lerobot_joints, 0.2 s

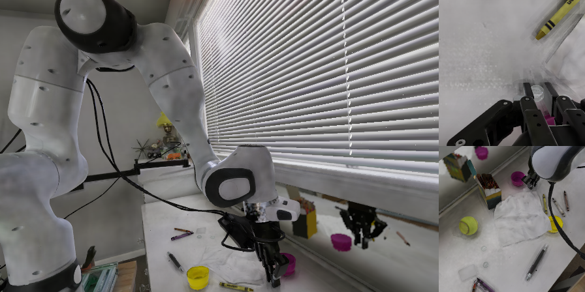R joints -17 19 10 -140 -8 165 -4, 500 -42 14, 9 1 -100, -9 100 1, 19. Camera 266 -526 389, 25 97 -5, 96 -26 -9
{"j1.pos": -16.8, "j2.pos": 19.4, "j3.pos": 9.9, "j4.pos": -140.5, "j5.pos": -8.2, "j6.pos": 164.5, "j7.pos": -4.0, "grip.pos": 22}

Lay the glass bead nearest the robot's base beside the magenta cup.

{"j1.pos": -16.8, "j2.pos": 19.4, "j3.pos": 9.9, "j4.pos": -140.4, "j5.pos": -8.2, "j6.pos": 164.5, "j7.pos": -4.0, "grip.pos": 38}
